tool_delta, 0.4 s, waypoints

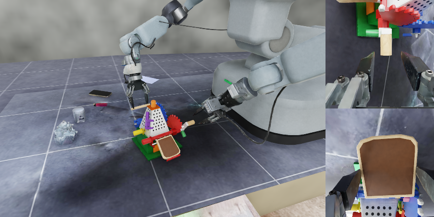R -109 469 891, 16 93 -33, 83 5 55, 74. L 142 430 705, -60 72 34, -40 -64 66, 37. Camera 584, 0 48 88, 100 0 0

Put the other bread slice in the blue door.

R470483532497497506459 L500500500500500500499
